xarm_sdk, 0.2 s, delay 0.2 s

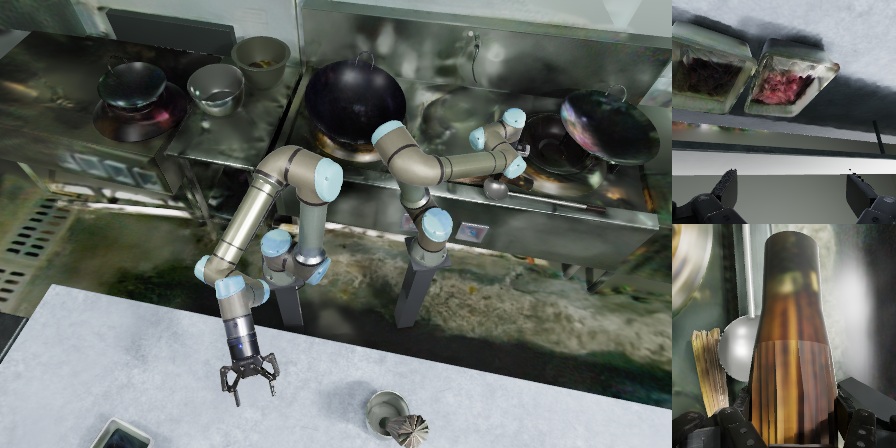R 211 -621 225, 2 -14 -99, -90 43 -7, 66. L -581 373 399, -88 -13 -46, 11 -99 7, 87. Camera -848 204 1561, 56 -8 -83, -14 -99 0
right.set_servo_cartesian([211.4, -620.7, 225.4, -175.7, -6.6, -116.3])
right.set_gripper_position(636)
left.set_servo_cartesian([-581.4, 372.9, 399.2, 171.8, 62.3, -0.8])
left.set_gripper_position(842)

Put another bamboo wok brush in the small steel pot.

right.set_servo_cartesian([113.5, -557.0, 227.5, -179.5, -0.5, -146.6])
right.set_gripper_position(245)
left.set_servo_cartesian([-581.5, 373.0, 399.3, 171.8, 62.3, -0.8])
left.set_gripper_position(846)
